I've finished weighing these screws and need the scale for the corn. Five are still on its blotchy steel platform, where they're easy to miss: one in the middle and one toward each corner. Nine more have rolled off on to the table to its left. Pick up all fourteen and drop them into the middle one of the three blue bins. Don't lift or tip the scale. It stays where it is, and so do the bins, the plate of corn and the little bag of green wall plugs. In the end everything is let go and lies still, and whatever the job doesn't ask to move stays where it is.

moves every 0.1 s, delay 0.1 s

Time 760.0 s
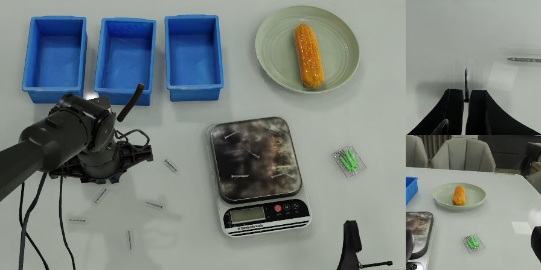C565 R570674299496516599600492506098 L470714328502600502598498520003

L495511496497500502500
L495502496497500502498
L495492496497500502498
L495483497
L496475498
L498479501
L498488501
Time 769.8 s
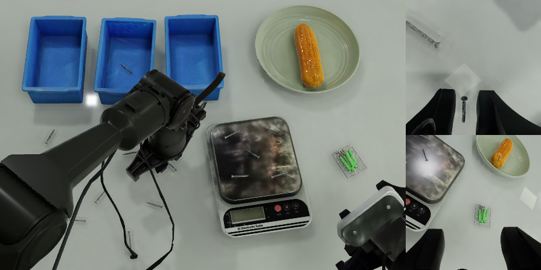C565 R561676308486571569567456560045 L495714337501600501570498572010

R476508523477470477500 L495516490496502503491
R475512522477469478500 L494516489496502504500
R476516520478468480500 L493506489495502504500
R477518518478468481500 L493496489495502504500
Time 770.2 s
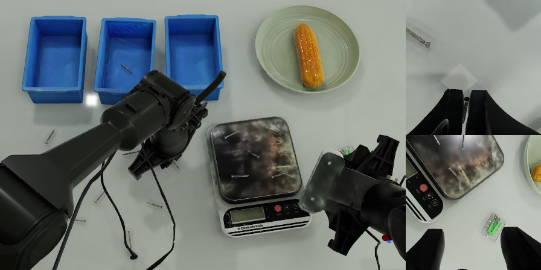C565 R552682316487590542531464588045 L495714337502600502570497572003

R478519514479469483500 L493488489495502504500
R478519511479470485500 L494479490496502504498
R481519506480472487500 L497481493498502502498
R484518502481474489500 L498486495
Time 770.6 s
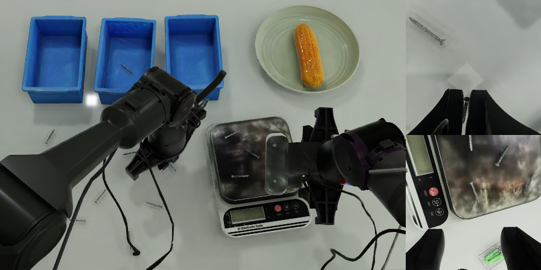C565 R544692323493598518495482598045 L494710336500600499570501571003

R487514499484478491500 L498493495
R490510496485481492500 L498497494498501502498
R495500493490487495500 L498497495
R500492491493493497500 L498497495
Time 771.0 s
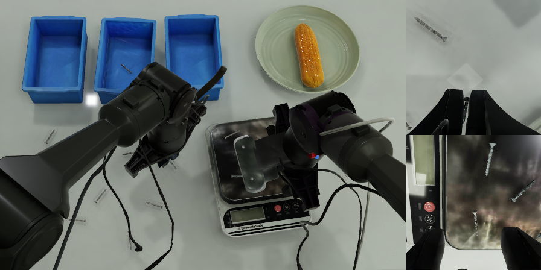C565 R539700325498600504473496596045 L494709336500600499570501571003

R503487491495497498500 L498498495
R504486491496498498500 L498498494
R504486490496498498500 L498498494
R505486490496498498500 L498498495
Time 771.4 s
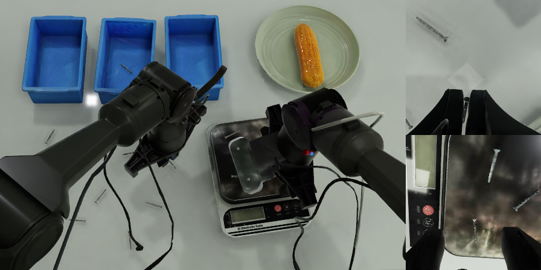C565 R539700325499600503472496596045 L494709335499600498570502571003

R504486490496498498500 L499498496
R504485490496499498500 L499499496
R504485490496499499500 L499498496
R504485490496499499500 L499498496
R504486490496499498500 L499498496
R505486490497499498500 L499498496
R505486490497499498500 L499498496
R504486490496499499500 L499499497
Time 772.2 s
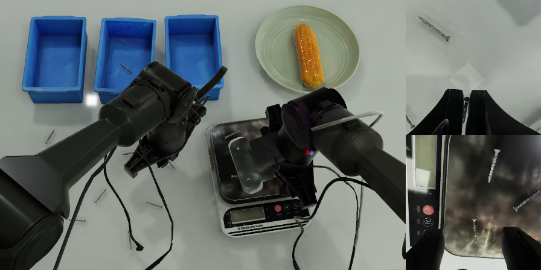C565 R539700325499600503471497596045 L494709335498600498570503571003

R504486490496499499500 L499499498
R504485490497499499500
R505485490497499498500
R505486490496499498500
R504486490496499498500
R504485490497499499500
R504485490497499499500
R504486490496499499500
R504486490496499498500
R505485490497499498500
R505485490497499498500
R501491490495496498474 L498490509503506497498
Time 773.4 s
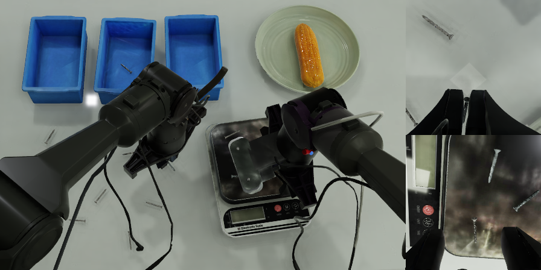C565 R539700325499600503471497596045 L493709334498600498571503571003

R498497490493493497474 L496481518507511494498
R499500491494494498487 L491470533512518493498
R501499491495496498500 L488465546515521492498
R502496492497498499500 L485462557518524493498
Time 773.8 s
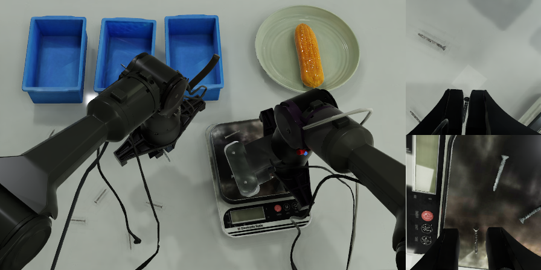C565 R538704325500600500467500594020 L490702340503600504582495557003

R503496491497498499500 L484461565520526494498
R504496489496498498500 L482465571522527497498
R505497488496498498500 L481471574522527499498
R505499488495498498500 L482491570520526502498
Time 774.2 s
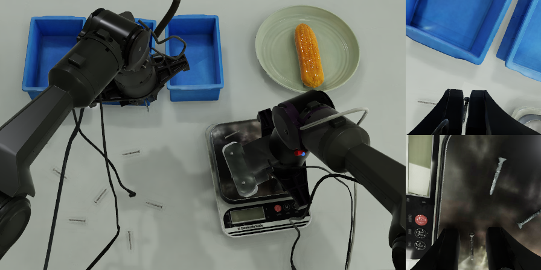C565 R537705326500600501467499594020 L483690360510597521595484527003

R505501488495499498500 L484507565519525504498
R505501488495498498500 L490519551516523504498
R505501488495498498500 L495524541514521503498
R505501488495498498500 L500513529511513500518
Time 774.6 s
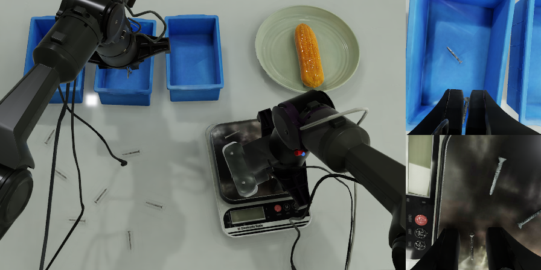C565 R537705326500600501467499594020 L477698374510595528599490498003

R505501488495498498500 L503501521509506498518
R505501488495498498500 L505493515508501496512
R505501488495498498500 L505491514507499496500
R505501488495498498500 L505491513507499496500
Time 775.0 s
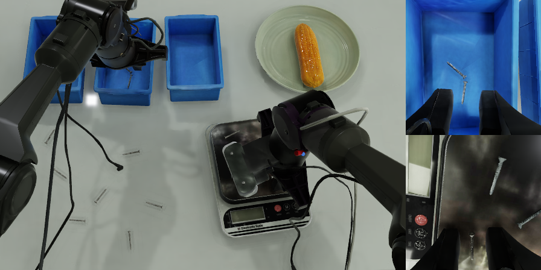C565 R537705326500600501467499594020 L477701376511595529599491492020

R505501488495498498500 L505490513507499496500
R505501488496498498500 L504490513507499496500
R505501488495498498500 L504483508506506498500
R505501488495498498500 L505476502506512501500
R505501488495498498500 L507471486504524506500
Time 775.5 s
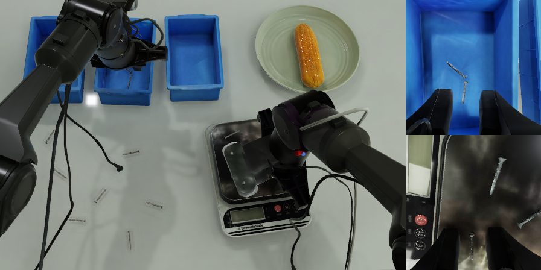C565 R537705326500600501467499594020 L476701375511595528599493486020

R505501488495498498500 L509468473502531509500
R505501488495498498500 L512476459500540511500
R505501488495498498500 L514487450498546512500
R505501488495498498500 L513503447496549512500
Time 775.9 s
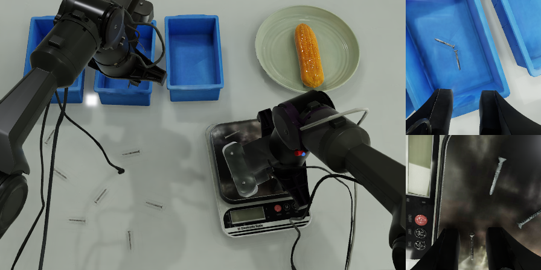C565 R537705326500600501467499594020 L478694361509598519585503447020

R505501488495498498500 L511515447495550512500
R505501488495498498500 L509526456494547510500
R505501488495498498500 L508533464493544509500
R505501488495498498500 L506531478494535507500
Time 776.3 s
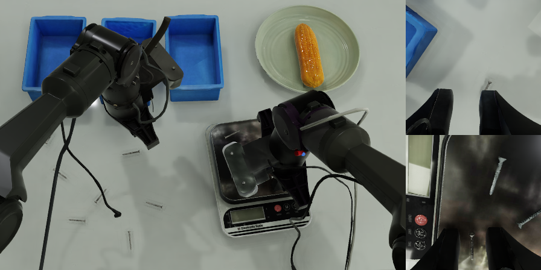C565 R537705326500600501467499594020 L481701343503600504544502410020

R505501488495498498500 L505529486494528505500
R505501488495498498500 L504522495496516503500
R505501488495498498500 L503515499498507501500
R505501488495498498500 L502509501
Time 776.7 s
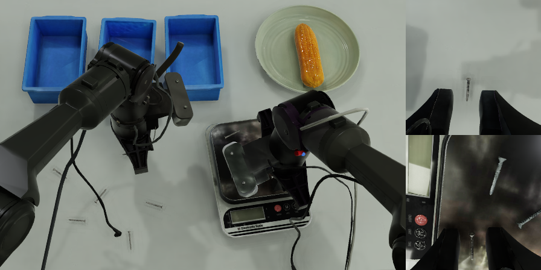C565 R537705326500600501467499594020 L481706340499600499521500402020

R505501488495498498500 L503506502
R505501488495498498500 L503506502
R505501488495498498500 L503506502
R505501488495498498500 L503505502
R505501488495498498500 L503505502
R505501488495498498500 L503505502
R505501488495498498500 L503506502
R505501488495498498500 L503506502
R505501488495498498500 L503505502
R505501488495498498500 L503505502
R505501488495498498500 L503504502
R505501488495498498500 L503504502
R505501488495498498500 L503505502
R505501488495498498500 L503505502
R505501488495498498500 L503504502
R505501488495498498500 L503504502
R505501488495498498500 L503505502
R505501488495498498500 L503504502
R505501488495498498500 L503504502
R505501488495498498500 L503505502
R505501488495498498500 L503504502
R505501488495498498500 L503504502
R505498488495498498486 L503513503500501498500
R505496488495498498486 L504521504500503499500
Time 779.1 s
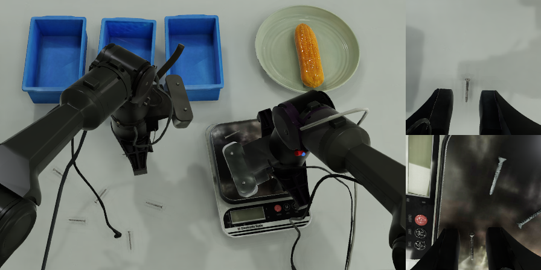C565 R538705326500600501467499594011 L481707340498600499521499402020

R505496488495498498488 L504525504
R505494487495498498500 L504525503
R505485487495498498500 L503520502
R505476487495498498500 L503516502
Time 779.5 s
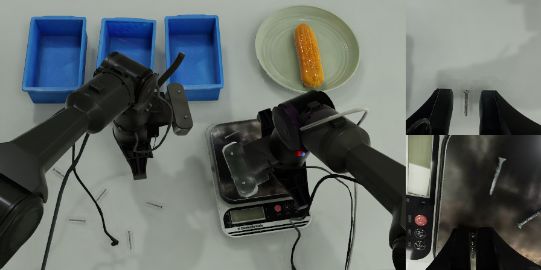C565 R537705326500600501467499594003 L481714340498600498518498402020

R505468487495498498500 L503516503501500498495
R505460488496498498497 L503519503501499498495
R504463489497499499497 L503518503501499498489
R504471489497499499497 L503518503500499498491
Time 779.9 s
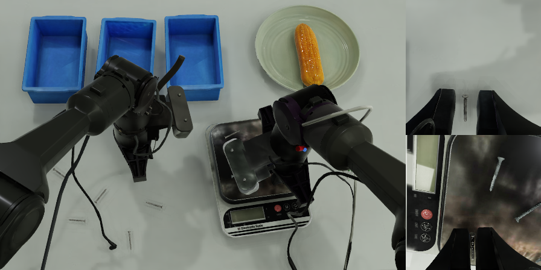C565 R538700326500600500467500594003 L481714340498600499517499401010

R505478489497499499497 L502518503
R505481489497499499497 L501518502
R504481489497499499497 L501518502
R504481489497499499497 L501518502
